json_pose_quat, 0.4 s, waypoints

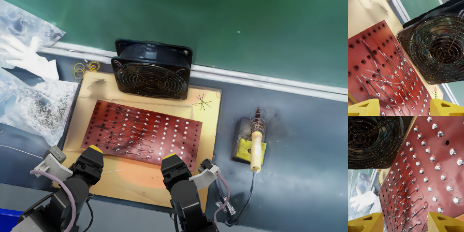R 298 -60 128, 79 38 -48, -34 -39 -86, 32. L 274 146 170, 90 1 -44, 39 -50 77, 37. Camera 95 -97 1102, 32 6 -95, 17 -99 0
{"right": {"position": [0.298, -0.060, 0.128], "rotation": [0.401, -0.770, 0.382, -0.316], "gripper": 0.032}, "left": {"position": [0.274, 0.146, 0.170], "rotation": [0.260, 0.734, 0.427, 0.460], "gripper": 0.037}}

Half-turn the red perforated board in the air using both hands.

{"right": {"position": [0.255, -0.054, 0.093], "rotation": [0.428, -0.639, 0.515, -0.378]}, "left": {"position": [0.267, 0.130, 0.098], "rotation": [0.310, 0.581, 0.559, 0.503]}}
